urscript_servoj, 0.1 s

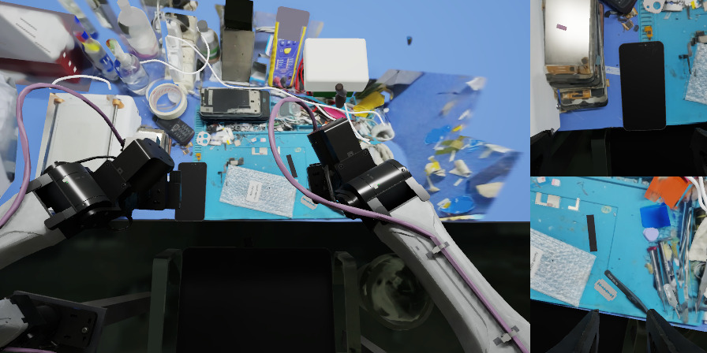R joints 40 117 105 -59 8 17, 380 -115 165, 34 11 -93, 37 -93 3, 31. L joints -38 94 75 -56 -15 -44, 302 216 160, 36 4 -93, 14 -99 1, 90. Camera 182 -27 818, 26 5 -97, 18 -98 0
servoj([0.6926, 2.0435, 1.8383, -1.0214, 0.1364, 0.2885]) # right
rq_move(168) # right
servoj([-0.6712, 1.6368, 1.3032, -0.9696, -0.2575, -0.7733]) # left
rq_move(0) # left

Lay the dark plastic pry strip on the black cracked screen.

servoj([0.7215, 2.1523, 1.9260, -1.0139, 0.1224, 0.2943]) # right
rq_move(171) # right
servoj([-0.6990, 1.7043, 1.2919, -0.9255, -0.2782, -0.8341]) # left
